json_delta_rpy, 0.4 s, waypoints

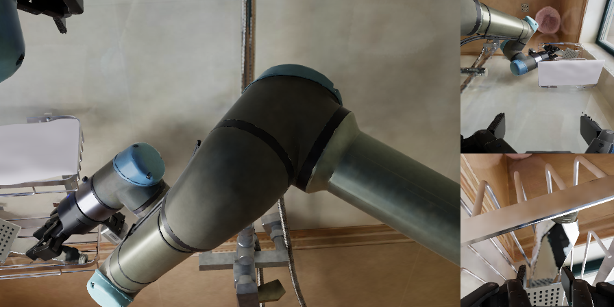R 535 346 24, 2 71 -71, -96 21 19, 45. L 376 226 670, 46 -1 -89, 2 100 0, 87. Camera -242 69 1167, 64 -7 -76, -11 -99 0

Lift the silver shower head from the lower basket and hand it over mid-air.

{"right": {"position": {"x": 3.8, "y": 0.0, "z": -4.0}, "rotation": {"roll": -0.9, "pitch": -4.4, "yaw": 1.4}}}
